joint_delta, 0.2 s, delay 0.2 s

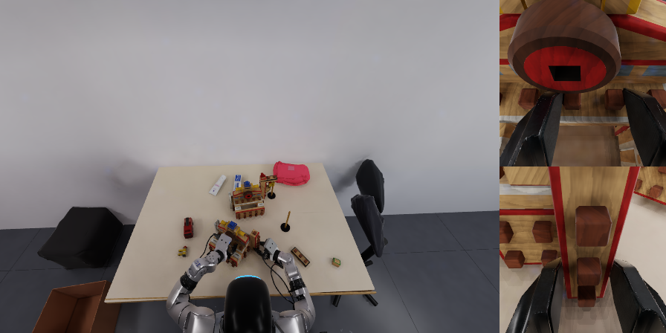R joints -29 -29 13 6 19 15 45, 333 -40 39, 49 83 -27, 86 -51 1, 31. L joints -36 43 -13 -29 -71 61 26, 323 78 94, 74 -43 -51, -50 -87 0, 45. Camera -61 -8 1004, 70 1 -72, 2 -100 1

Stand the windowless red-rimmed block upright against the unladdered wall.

R503497498493502503500469 L502498499494507499496455
